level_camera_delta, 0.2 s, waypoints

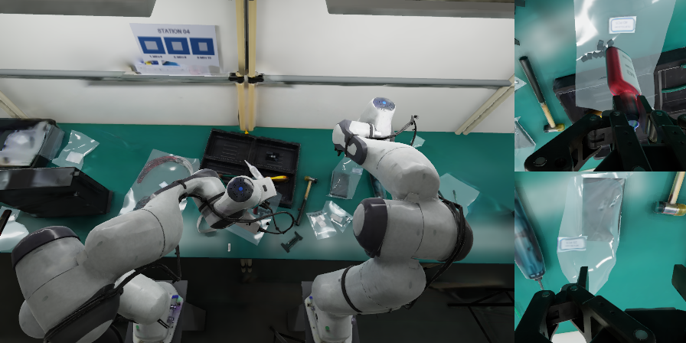R 408 965 638, 2 100 8, -98 0 18, 83. L 12 971 434, 13 94 32, -90 -3 44, 19. Camera 1189, 2 87 50, 100 -2 0

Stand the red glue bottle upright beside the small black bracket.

R500500500500500500499 L561501487498515497481
